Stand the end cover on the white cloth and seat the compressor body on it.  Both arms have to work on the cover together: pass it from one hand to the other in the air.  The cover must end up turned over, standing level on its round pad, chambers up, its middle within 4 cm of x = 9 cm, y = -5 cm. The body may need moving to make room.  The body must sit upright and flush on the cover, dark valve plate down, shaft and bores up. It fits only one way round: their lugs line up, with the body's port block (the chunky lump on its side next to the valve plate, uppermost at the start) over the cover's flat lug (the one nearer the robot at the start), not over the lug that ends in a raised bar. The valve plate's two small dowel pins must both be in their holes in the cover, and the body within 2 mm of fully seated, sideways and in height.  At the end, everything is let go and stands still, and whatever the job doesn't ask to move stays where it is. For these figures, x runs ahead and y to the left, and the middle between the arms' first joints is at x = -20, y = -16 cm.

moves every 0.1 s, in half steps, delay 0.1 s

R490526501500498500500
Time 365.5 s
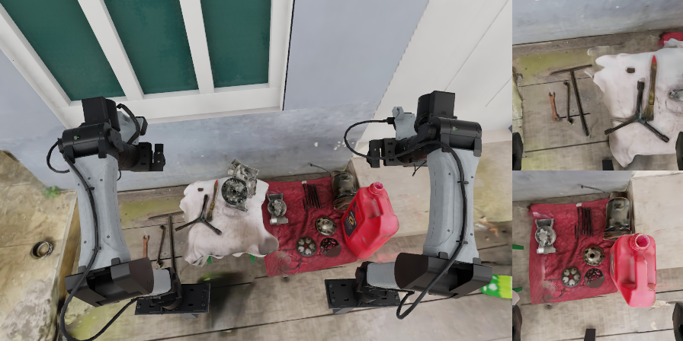C556 R586652363496589546600502504098 L425651360500588547600499502098

R478552502502494500500
R468568502504492500500
R464564495506492500500
R464560495508494501500
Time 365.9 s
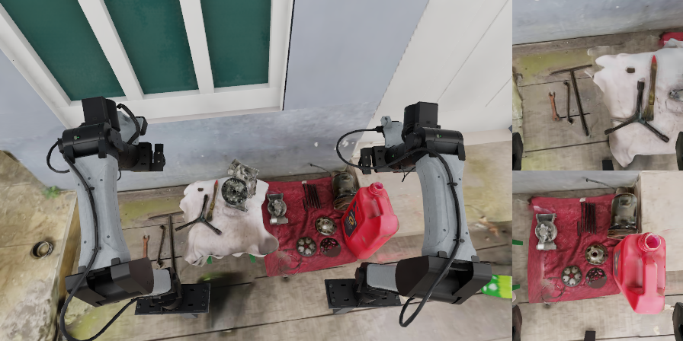C556 R583662364494589545600502509098 L425651360500588547600499502098

R464564497508496501500
R464566497506496500500
R466566498506496500500
R468566498506496502500
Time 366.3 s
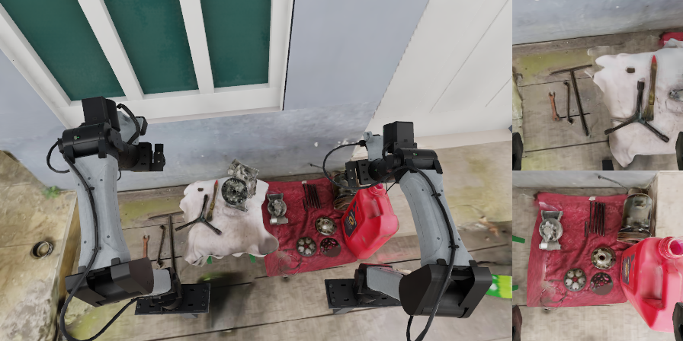C556 R576676365491588546599502515098 L425651360500588547600499502098

R468566500506496502500
R466566500506496502500
R466566500506496500500
R466566500506496500500
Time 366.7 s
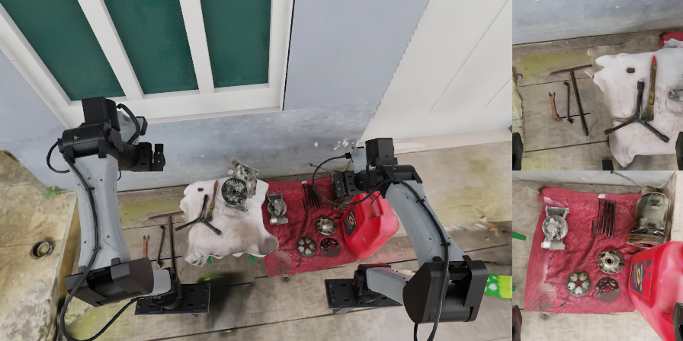C556 R571689365488587547598502520098 L425651360500588547600499502098

R468566500506496502500
R468568502506496502500
R468572502504496502500
R468578500502496500500
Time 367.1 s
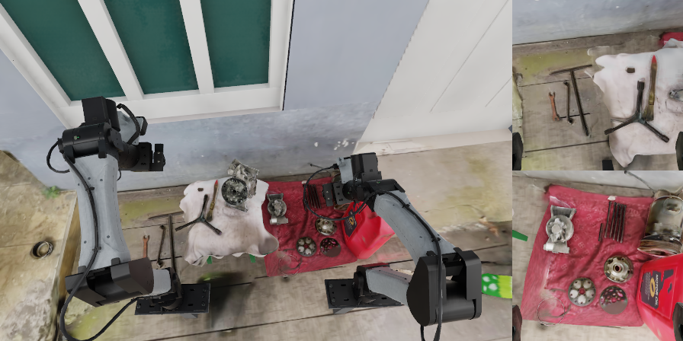C556 R565701366485585550597502525098 L425651360500588547600499502098

R468582500500496500500
R468582500498496500500
R468580502498496500500
R468580502498496500500
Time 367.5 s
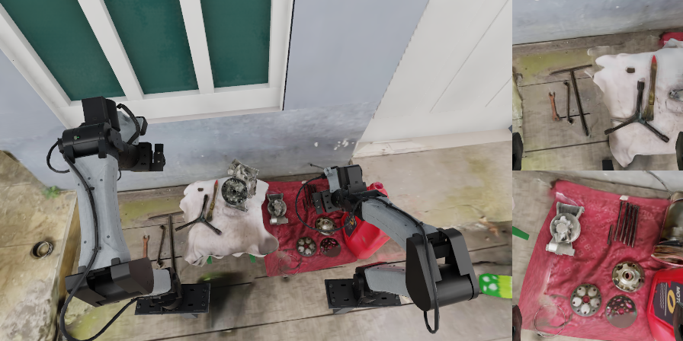C556 R559715367483584551595501530098 L425651360500588547600499502098

R470580502500496502500
R470582502500498502500
R470582502498498500500
R468582502498496500500
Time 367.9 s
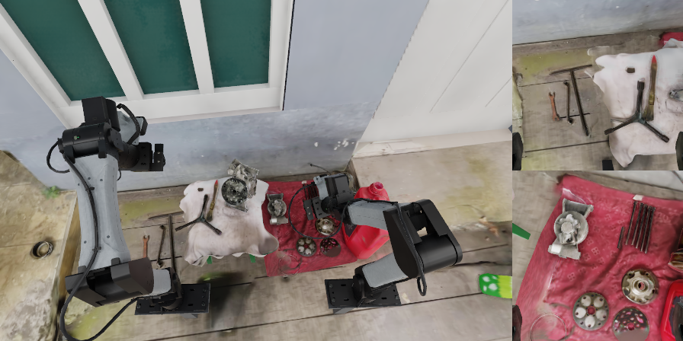C556 R553728369480583552594501535098 L425651360500588547600499502098

R470580504
R470582504498498500500
R469582506498498500500
R469580508498496500500
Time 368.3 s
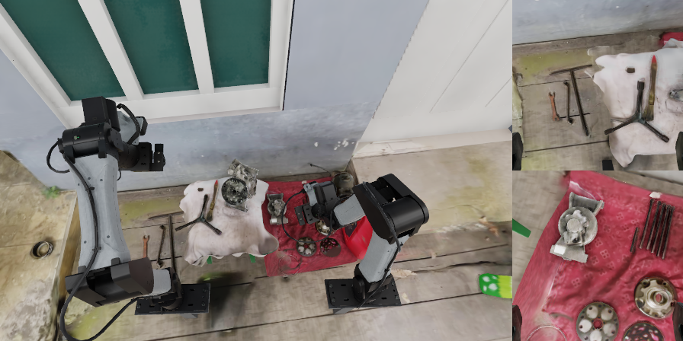C556 R547742370478583552592501538098 L425651360500588547600499502098

R467576516
R462570529504496502500
R457566537508496503500
R458568533506496502500
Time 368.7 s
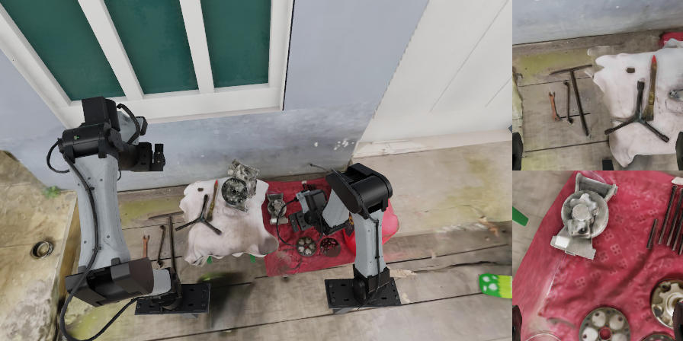C556 R543757370476584550591501542098 L425651360500588547600499502098

R462564529
R466554530504498502500
R470542528506500502500
R476524524506500502500
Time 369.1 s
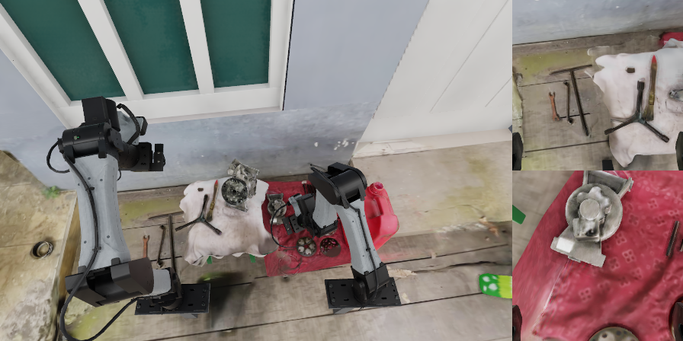C556 R538768373475584549589500545098 L425651360500588547600499502098

R478520520506500502500
R480518523506502502500
R480520523506502502500
R483516519
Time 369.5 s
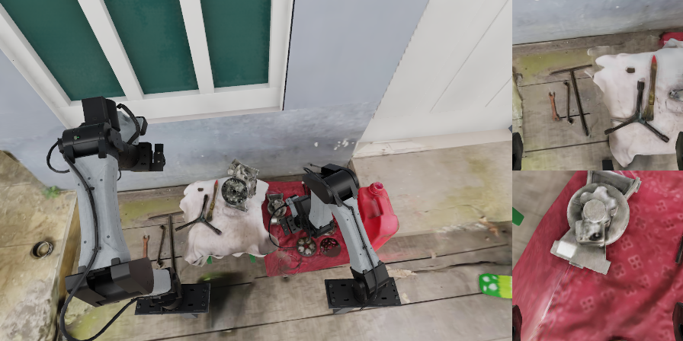C556 R536773374474583549589500546098 L425651360500588547600499502098

R483512519504502504500
R483512519504502504500
R483512519506500504500
R483512517506500504500
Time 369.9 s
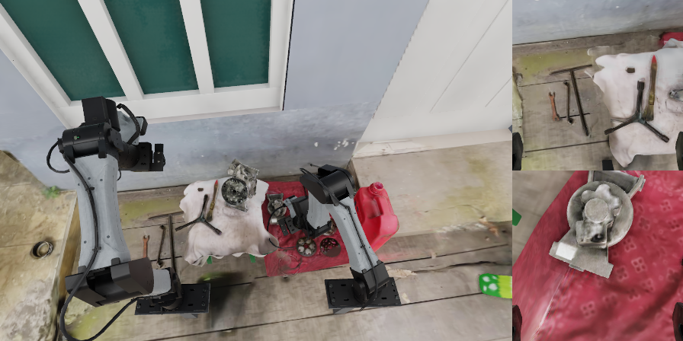C556 R535776375474583550589500547098 L425651360500588547600499502098

R485508513
R485502513
R485498515
R487498515
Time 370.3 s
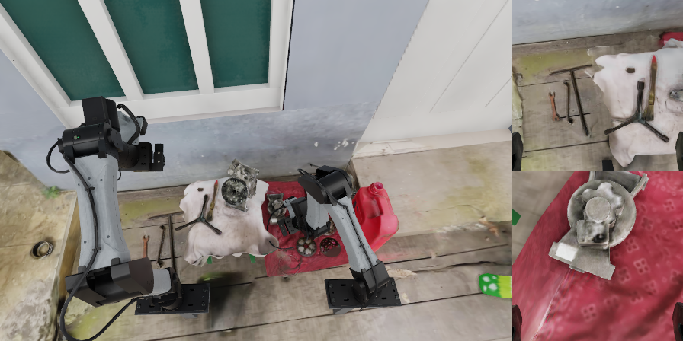C556 R534777375474583550588500547098 L425651360500588547600499502098

R487498513
R487498513
R489498513
R489498513
R487498511
R487498513
R489500511
R489498513
R489498513
R489498513
R489498513
R489498513
R491500509
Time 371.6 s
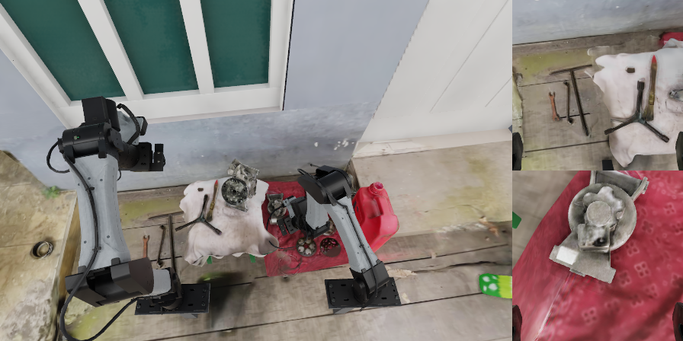C556 R534777376474582550588500547098 L425651360500588547600499502098

R494500504
hold
hold
hold
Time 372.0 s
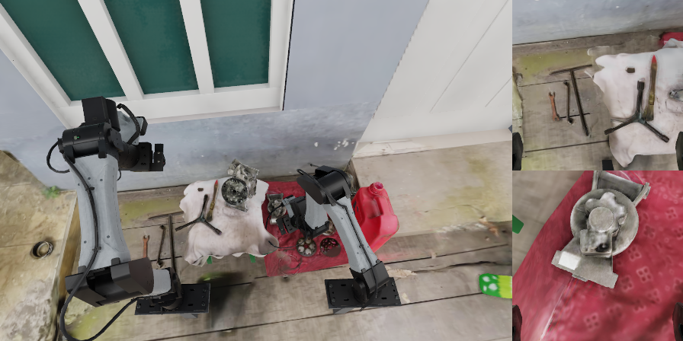C556 R533777377473582551588500547098 L425651360500588547600499502098

hold
R493520518500502500494
R486540533498500500494
R479556545496500502488
R481558541496500502491
R486546531496500502495
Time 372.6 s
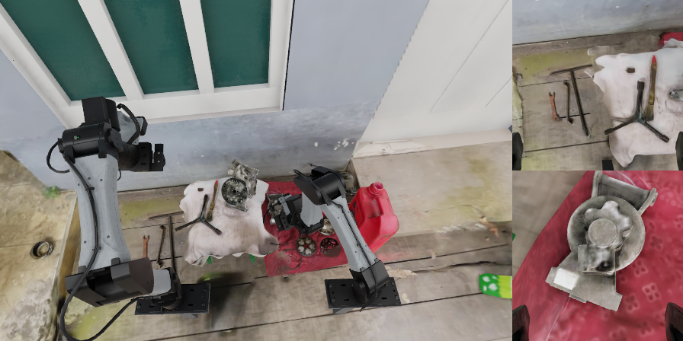C556 R530783383473581551588500547086 L425651360500588547600499502098

R490540523496500502491
R491536519496500502491
R493534518
R495530512
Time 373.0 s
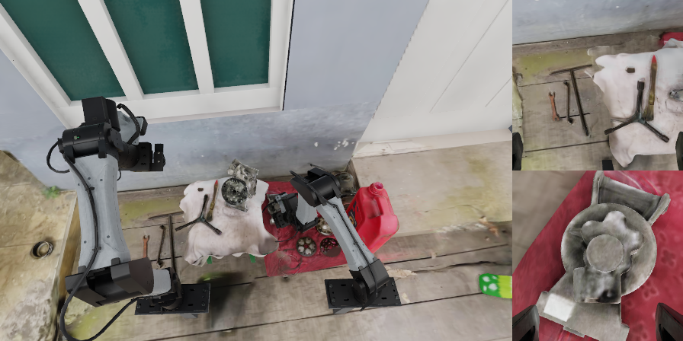C556 R527790388473581551589500546076 L425651360500588547600499502098

R497522508
R498518506496500502494
R498516506496500502494
R498518506
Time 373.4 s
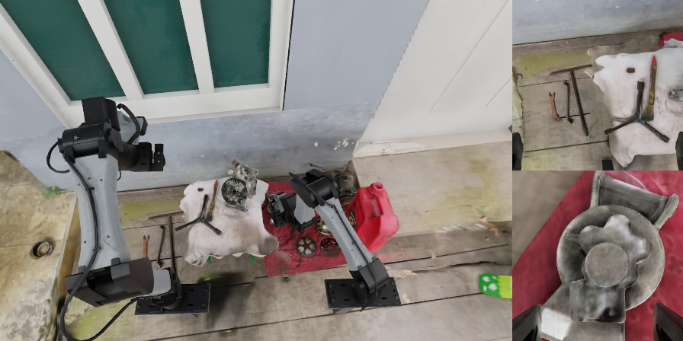C556 R526793390473581551589500546071 L425651360500588547600499502098

R500520504
R500520504
R500516502
R502510500
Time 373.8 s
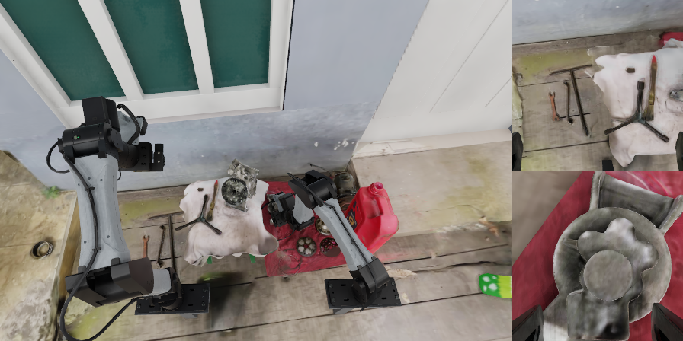C556 R525796391473581551589501546070 L425651360500588547600499502098

R502506498
R502506496
R504506496
R504506496
R504506496
R504506496
R502506496
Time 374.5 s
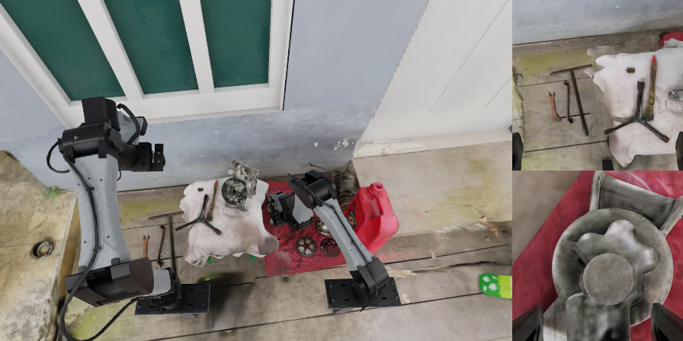C556 R525796391473581551589501546070 L425651360500588547600499502098

R502504496
R504502498
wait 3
R504502500
hold
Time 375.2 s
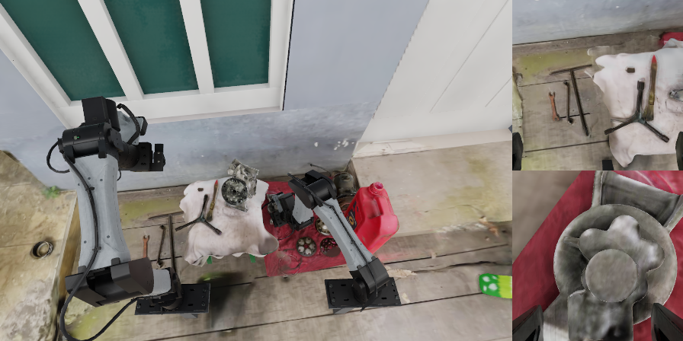C556 R525797391472582550588501547070 L425651360500588547600499502098

hold
hold
hold
R502500500500500500460
R500500500500500500460
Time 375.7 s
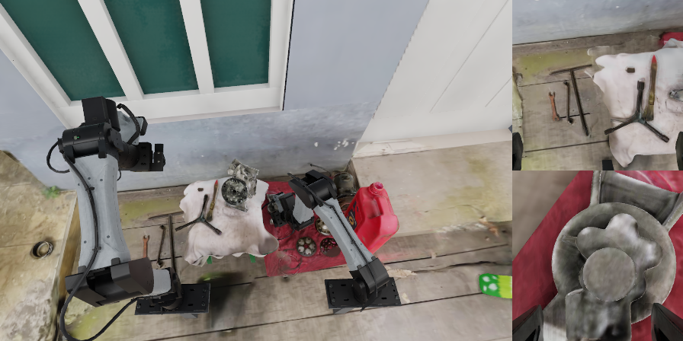C556 R525797391472582550589502546060 L425651360500588547600499502098

R500500500500500500460
R498500498500498500460
R498500500500498500460
R498500498500498500460
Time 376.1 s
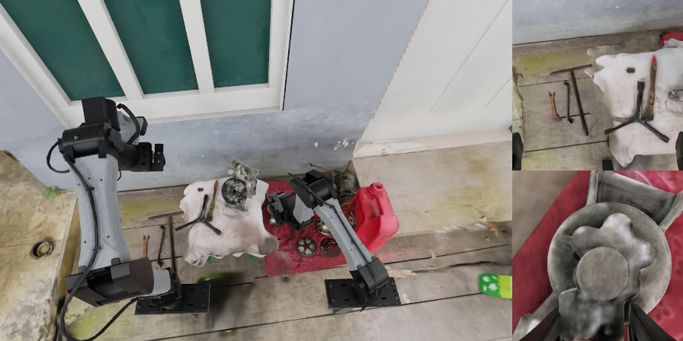C556 R525797391472582550589502546041 L425651360500588547600499502098

R502480502502498500490
R506460506504498500490
R514430507506498502490
R517402509510498505490
R506398525514498507490
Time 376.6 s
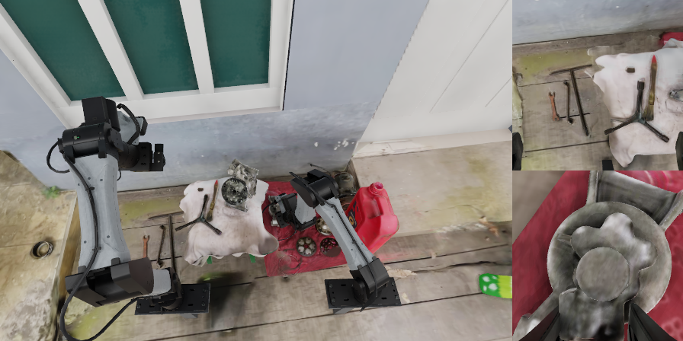C556 R529796388473584547589503545041 L425651360500588547600499502098

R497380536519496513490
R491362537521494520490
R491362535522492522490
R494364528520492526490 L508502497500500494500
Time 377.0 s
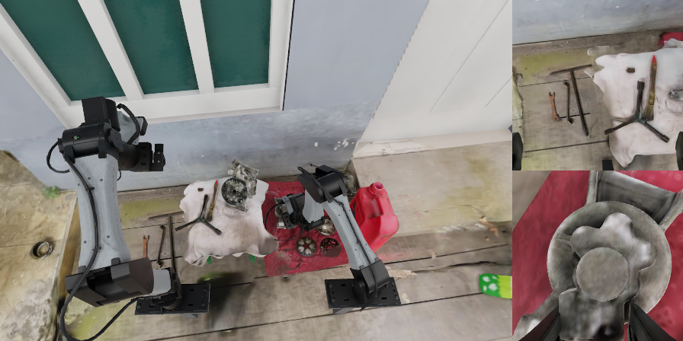C556 R534788383472585545590507544041 L425651360500588547600499502098

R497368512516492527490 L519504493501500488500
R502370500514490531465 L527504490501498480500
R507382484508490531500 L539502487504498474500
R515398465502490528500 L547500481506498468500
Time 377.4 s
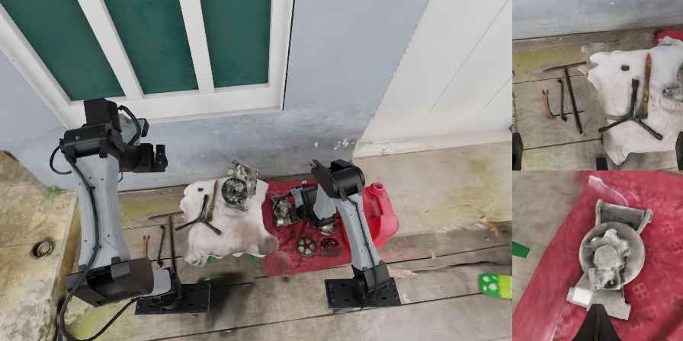C556 R537771383461578548588517543000 L427653359504589545600494502098

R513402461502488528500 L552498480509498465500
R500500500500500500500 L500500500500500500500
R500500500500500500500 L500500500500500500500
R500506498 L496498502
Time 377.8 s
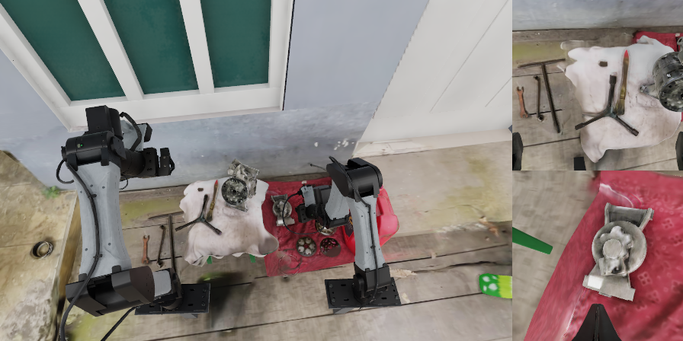C556 R540764380454575547586527543000 L432655357513588546599484504098

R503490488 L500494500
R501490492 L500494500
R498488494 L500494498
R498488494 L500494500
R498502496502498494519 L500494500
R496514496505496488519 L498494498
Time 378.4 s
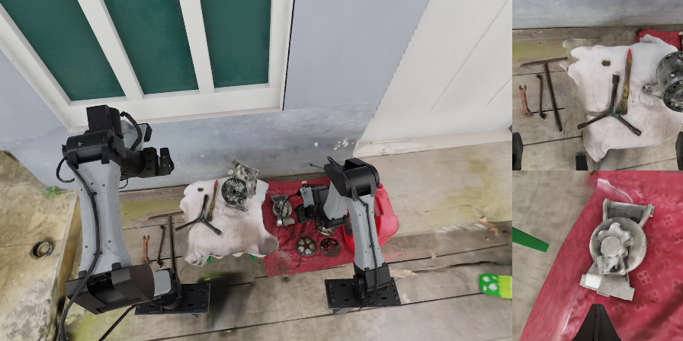C556 R540766380454576546587526542003 L431655357512588545599484504098

R494536500507492480540 L498494498
R492548503510490475531 L500494500
R492536505512490479516 L500494500
R493526510512490479532 L500494498
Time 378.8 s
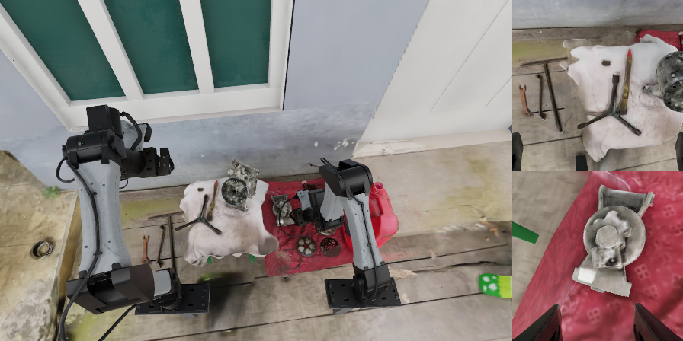C556 R540772379458579545587521544048 L431655357512588545599484504098

R495524512512492479531 L500494498
R493524512512490479515 L500494498
R496522506509492481500 L500494500
R498514506509494485500 L500494500
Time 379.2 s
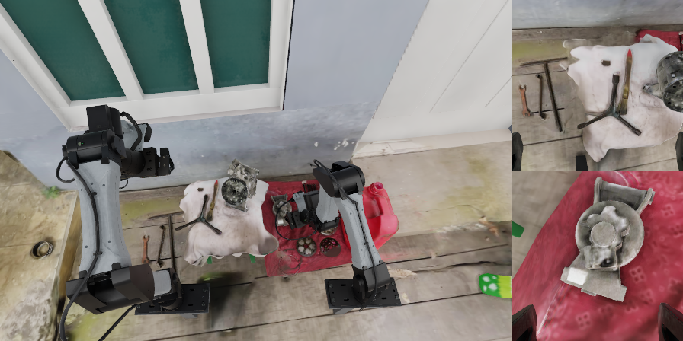C556 R539777380463581546587513547079 L431655357512588545599484504098

R496510506509494487519 L500494498
R496510506509492487519 L500494500
R494512506509492487509 L500494500
R493512508509492487500 L500494500
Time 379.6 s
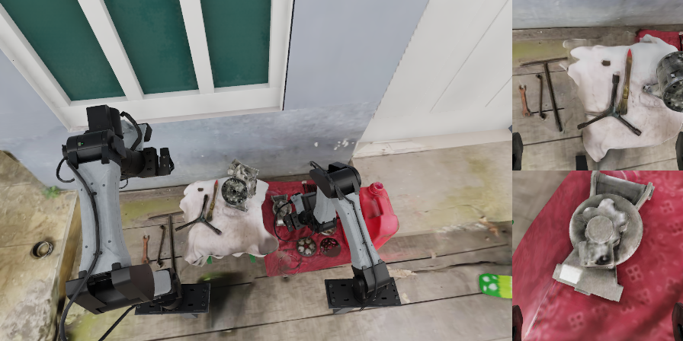C556 R539780380466582546587508549097 L431655357512588545599484504098

R494508506509494489500 L500494498
R496502506509494491500 L500494500
R496498506509496493500 L500494500
R496496506506496494500 L498494500
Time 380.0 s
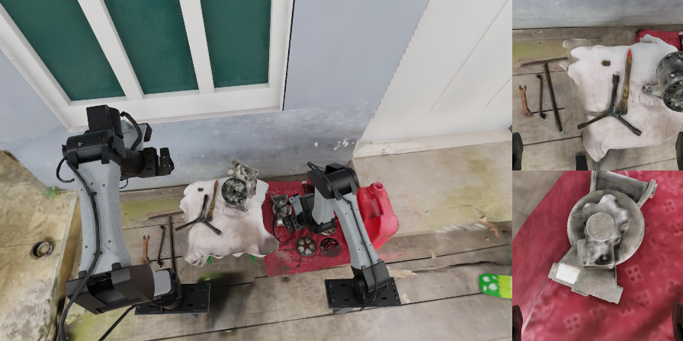C556 R539782380468582547586506550097 L431655357512588545599484504098

R494496504506496494500 L498494498
R494496504506494494500 L500494498
R494496504506494494500 L500494500
R494496504506496494500 L500494500
R496496504506496494500 L500494500
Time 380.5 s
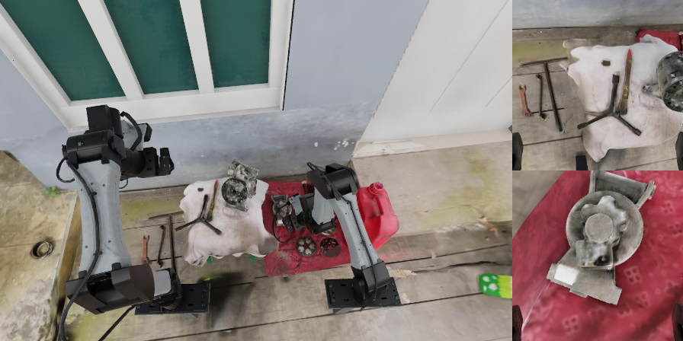C556 R539782380468582547586505550097 L431655357512588545599484504098

R494496504504496494500 L500494500
R494496502504496496500 L500494500
R494496504506496496500 L500494500
R496496502504496494500 L500494500
R496496502504496494500 L500494498
R496496502504496494500 L498494500
R496496502504496494500 L500494500
R496496502504496494500 L500494500
R496496502504496496500 L500494500
R496496502504496496500 L500494500
R498496502 L500494500
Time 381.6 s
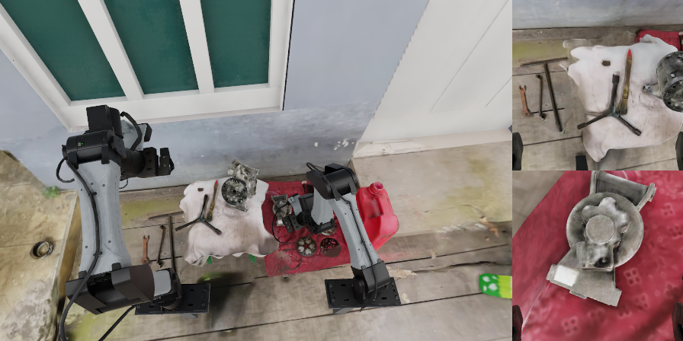C556 R538782380468582547586504551097 L431655357512588545599484504098

R498496502 L500494500
R496496502 L498494500
R496496502 L498494500
R498496502 L500494500
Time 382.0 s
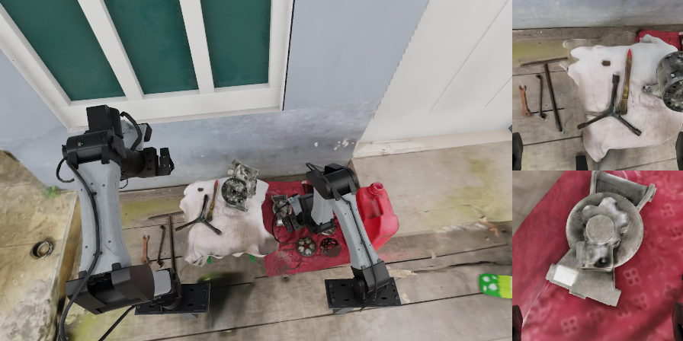C556 R538782380469582548586503552097 L431655357512588545599484504098

R500496502 L500494500
R500496502 L500494500
R491518517502498500488 L500494500
R482536531504498498488 L500494500
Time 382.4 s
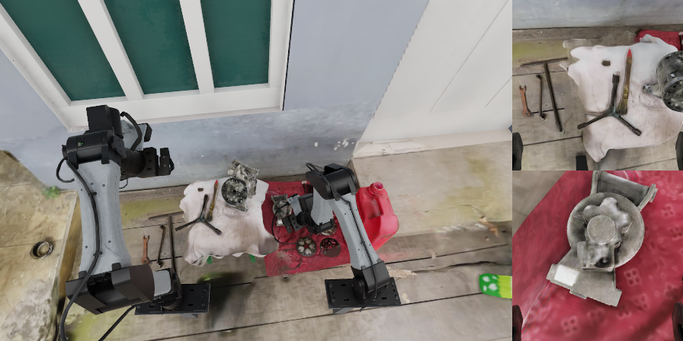C556 R538782381469582548585502552095 L431655357512588545599484504098

R484536527502498498494 L500494500
R487536515500500498489 L500494500
R489534515498500498489 L500496500
R489536517500500498495
